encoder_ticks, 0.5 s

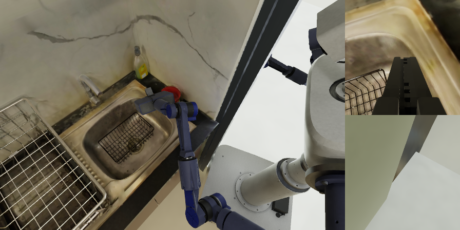R joints -97 66 112 -142 25 42 -8, 444 -426 184, 92 0 -39, 11 -96 26, 82. L joints 11 102 -42 -76 -14 69 -16, 643 -8 266, 64 -45 -63, -63 -78 -8, 0. Camera 328 415 946, 21 -48 -85, -92 -40 0
942,2799,3324,437,2337,2527,1957,82,2171,3212,1573,1188,1888,2829,1866,0

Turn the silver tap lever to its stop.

942,2799,3324,437,2337,2527,1957,82,2283,3198,1510,1268,2232,2515,1638,0
